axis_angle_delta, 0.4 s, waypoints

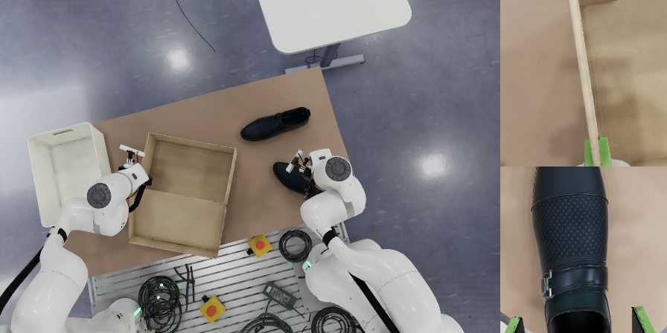R 287 -422 120, 0 0 -100, 70 -71 0, 88. L 482 180 91, 28 -13 -95, -42 -91 0, 7. Camera 199 -155 1445, 15 -4 -99, -25 -97 0

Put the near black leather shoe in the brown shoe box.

right position: -0.2 0.1 -6.1; rotation: -0.16 -0.36 -0.92 0.6; gripper: 8.7
left rotation: -0.46 0.72 0.53 0.1; gripper: 0.0
